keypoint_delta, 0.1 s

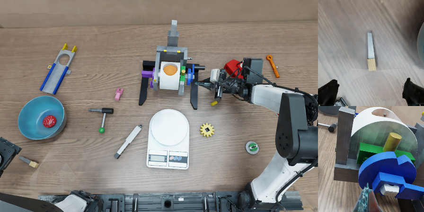R 133 676 341, -95 24 20, 14 -26 96, 0. L -481 659 69, -23 97 12, 48 0 88, 63. Camera 792, -1 94 35, 100 1 0

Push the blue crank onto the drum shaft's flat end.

R497501500500500500500501500 L500500500502500504498500496
